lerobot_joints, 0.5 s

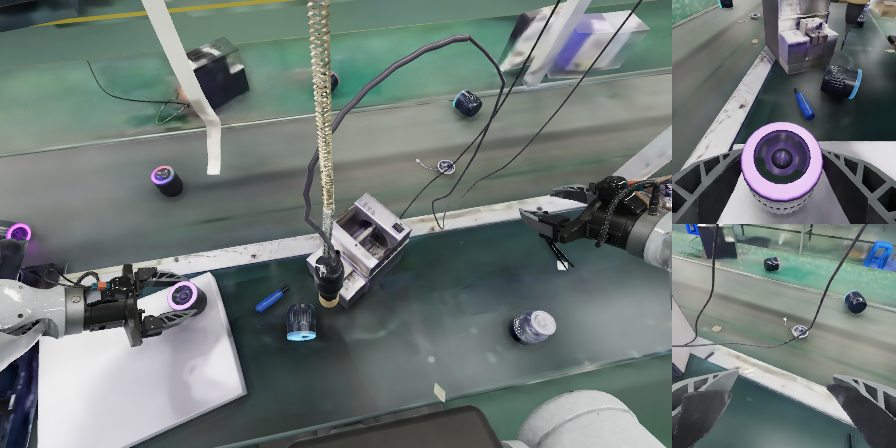R joints -128 -43 150 -120 36 51 51, 364 -412 194, 76 30 -57, 38 -93 2, 79. L joints 116 31 -70 -99 -76 -32 -50, 334 280 93, 17 -78 -60, -98 -22 1, 57. Camera 100 26 726, 48 -8 -88, -17 -99 0
{"right_j1.pos": -127.6, "right_j2.pos": -42.8, "right_j3.pos": 150.5, "right_j4.pos": -119.9, "right_j5.pos": 35.6, "right_j6.pos": 51.0, "right_j7.pos": 50.8, "right_grip.pos": 100, "left_j1.pos": 115.6, "left_j2.pos": 31.0, "left_j3.pos": -69.7, "left_j4.pos": -99.0, "left_j5.pos": -76.2, "left_j6.pos": -32.3, "left_j7.pos": -50.3, "left_grip.pos": 73}

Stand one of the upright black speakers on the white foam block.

{"right_j1.pos": -127.6, "right_j2.pos": -42.8, "right_j3.pos": 150.5, "right_j4.pos": -119.9, "right_j5.pos": 35.6, "right_j6.pos": 51.0, "right_j7.pos": 50.8, "right_grip.pos": 100, "left_j1.pos": 116.3, "left_j2.pos": 30.8, "left_j3.pos": -70.5, "left_j4.pos": -98.6, "left_j5.pos": -76.0, "left_j6.pos": -32.4, "left_j7.pos": -50.1, "left_grip.pos": 21}
